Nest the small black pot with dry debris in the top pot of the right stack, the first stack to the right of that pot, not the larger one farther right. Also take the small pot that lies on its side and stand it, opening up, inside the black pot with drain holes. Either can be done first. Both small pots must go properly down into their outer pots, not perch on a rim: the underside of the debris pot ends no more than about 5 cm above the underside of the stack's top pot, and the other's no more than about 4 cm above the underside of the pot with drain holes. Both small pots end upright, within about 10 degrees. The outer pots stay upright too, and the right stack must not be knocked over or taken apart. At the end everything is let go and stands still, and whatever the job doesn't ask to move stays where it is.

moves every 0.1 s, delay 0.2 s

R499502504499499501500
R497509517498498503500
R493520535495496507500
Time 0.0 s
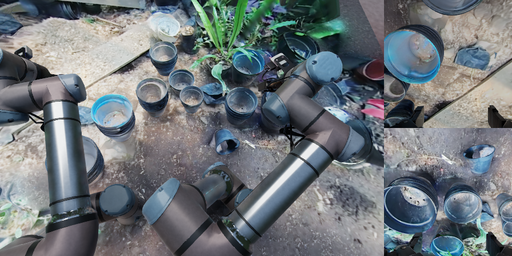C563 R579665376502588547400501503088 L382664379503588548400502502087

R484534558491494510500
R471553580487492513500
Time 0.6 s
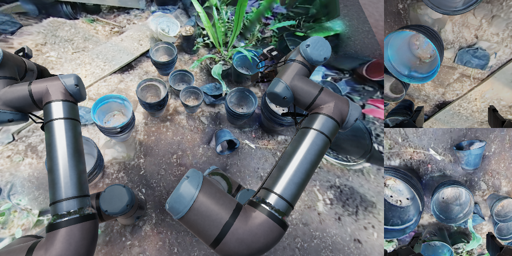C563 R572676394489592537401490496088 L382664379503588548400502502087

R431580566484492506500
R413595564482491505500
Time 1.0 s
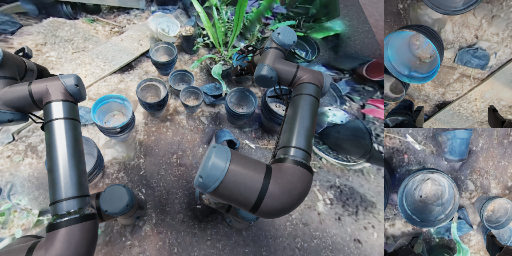C563 R556696413480596522402482490088 L382664379503588548400502502087

R411591535485493501500
R428573526488494500500
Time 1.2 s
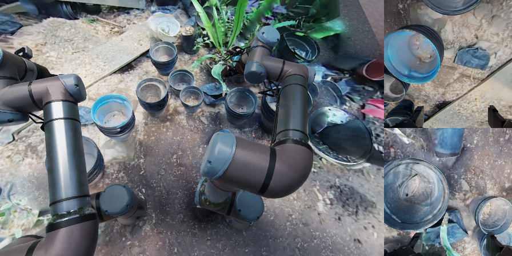C563 R547706419478596515403479489088 L382664379503588548400502502087

R429572520489494500500
R444556513491495499500
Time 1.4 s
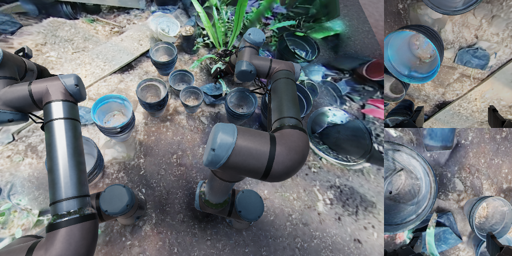C563 R537716423477597508403478487088 L382664379503588548400502502087

R461540508494497499500
R475525504496498500500
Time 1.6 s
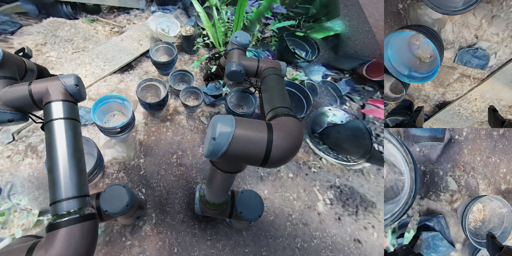C563 R528725426477597503404478486088 L382664379503588548400502502087

R487513502
R494506501
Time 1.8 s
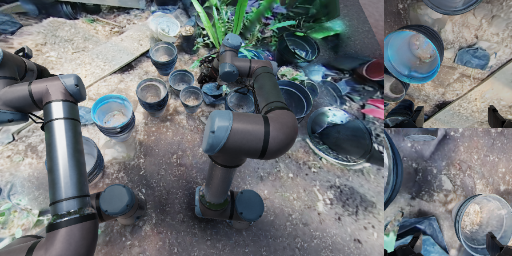C563 R523731427477597500404477485088 L382664379503588548400502502087

R497503501
R498501501
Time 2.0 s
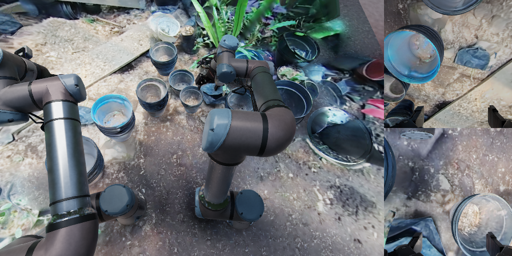C563 R521733427477597498404477485088 L382664379503588548400502502087

hold
hold
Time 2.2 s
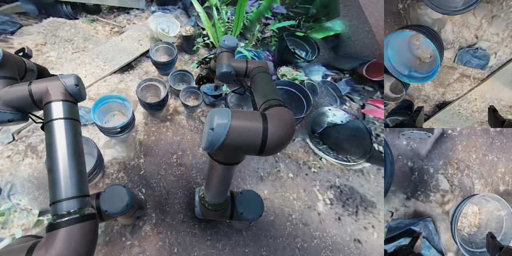C563 R521733427477597498404477485088 L382664379503588548400502502087

hold
R497505500500500500460
R496511499499500501460
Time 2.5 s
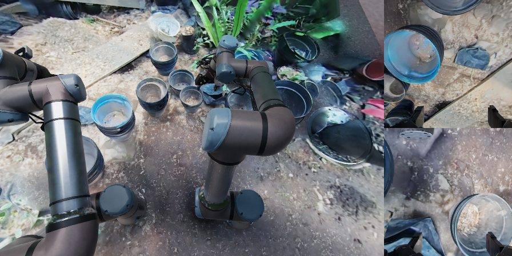C563 R520733427477597498404477485088 L382664379503588548400502502087

R495514499498500502460
R494519498
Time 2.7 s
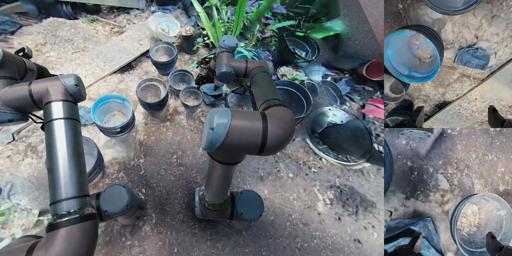C563 R520733427477597498404477485088 L382664379503588548400502502087

R494520498498500501466
R494519498499500501480
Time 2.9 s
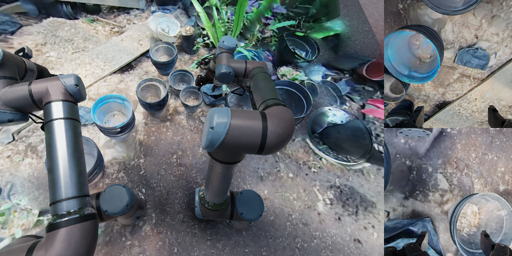C563 R520735427476597498404476485068 L382664379503588548400502502087

R495519498499500500485
R495518498500500500485
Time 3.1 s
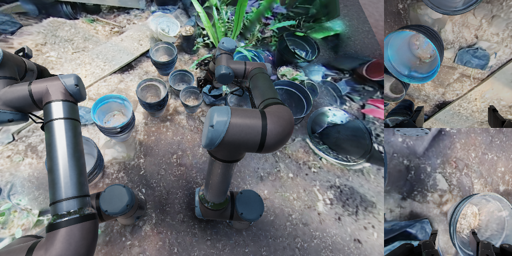C563 R519737427476597497404476485047 L382664379503588548400502502087

R496514498500500500490
R497513498500500500474
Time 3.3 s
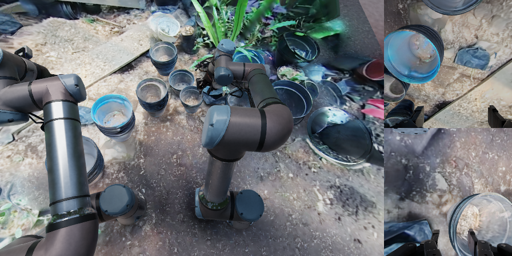C563 R518739427476597497404475485042 L382664379503588548400502502087

R497512498500500500480
R498510499500500500468
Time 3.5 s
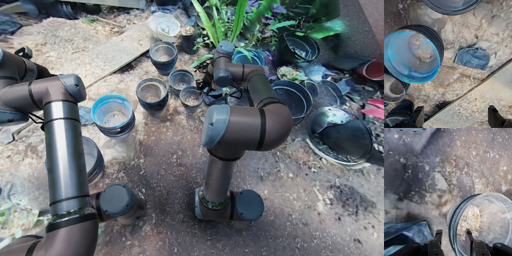C563 R518741427476597497404475485033 L382664379503588548400502502087

R499507499500500500468
R499505499500500500480
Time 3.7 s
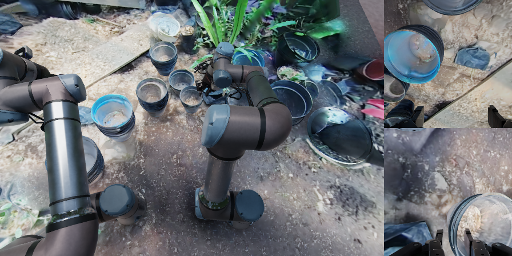C563 R517742427476597497404475485026 L382664379503588548400502502087

R500504499500500500486
R500502499
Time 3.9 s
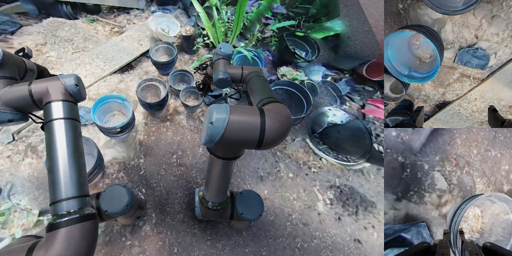C563 R517743427476597497404475485009 L382664379503588548400502502087

hold
R500497498
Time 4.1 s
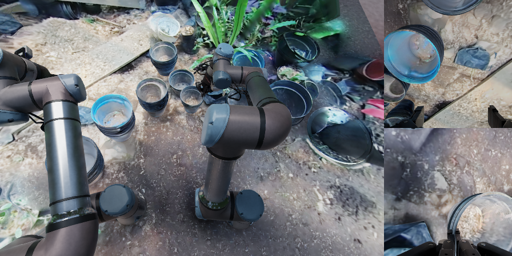C563 R517743427476597497404475485003 L382664379503588548400502502087

R500492498
R500487498
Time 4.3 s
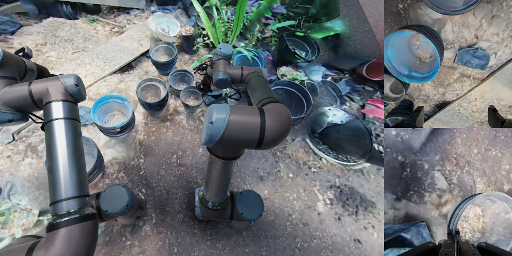C563 R517743427476597497404475485003 L382664379503588548400502502087

R500482499
R500479500
R500479500
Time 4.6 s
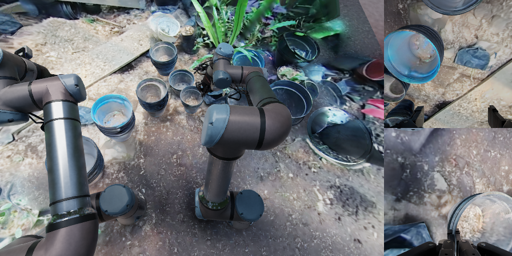C563 R517742426476597497404475485003 L382664379503588548400502502087

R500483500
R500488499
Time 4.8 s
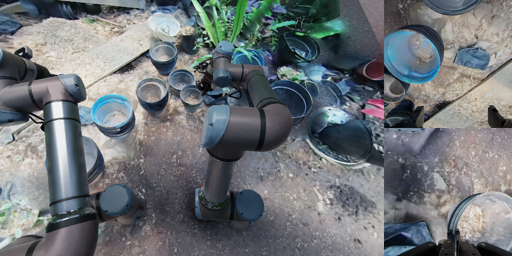C563 R517740427476597497404475485003 L382664379503588548400502502087

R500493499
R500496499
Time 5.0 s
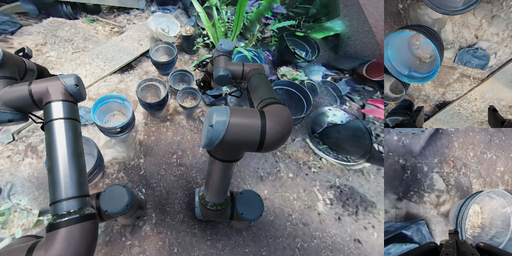C563 R517738427476597497404475485000 L382664379503588548400502502087

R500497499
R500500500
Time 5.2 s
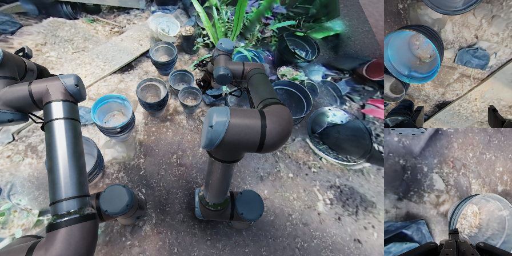C563 R517737427476597497404475485000 L382664379503588548400502502087

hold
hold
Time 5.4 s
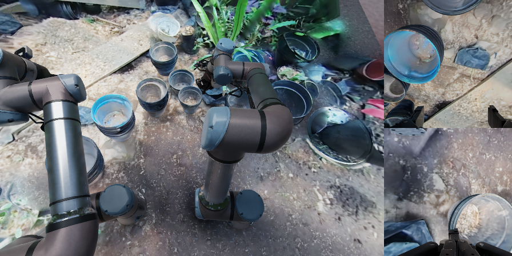C563 R517737427476597497404475485000 L382664379503588548400502502087

hold
R500503496500507500540
R499505492501514499540
R499507489501521499540
